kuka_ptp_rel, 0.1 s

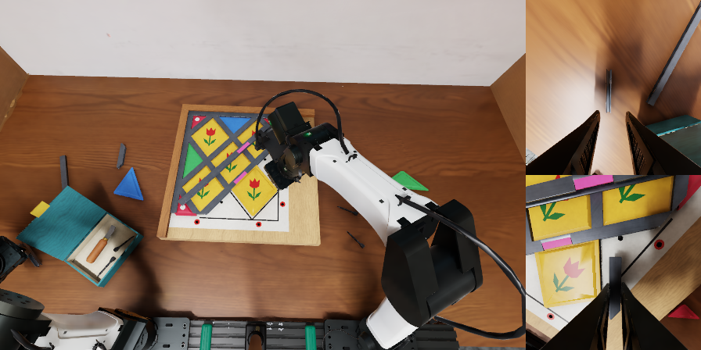R joints 30 106 81 -48 -3 -9, 359 -50 106, 22 19 -96, 61 -79 -1, 14. L joints 69 94 56 -36 15 18, 156 550 70, 32 17 -93, 74 -66 14, 33. Camera 48 -1 751, 43 -1 -90, 1 -100 2

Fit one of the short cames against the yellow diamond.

R: PTP_REL {A1 0.02, A2 -0.02, A3 -0.01, A4 0.09, A5 0.06, A6 0.02}
R: GRIP(0.0)
L: GRIP(32.9)
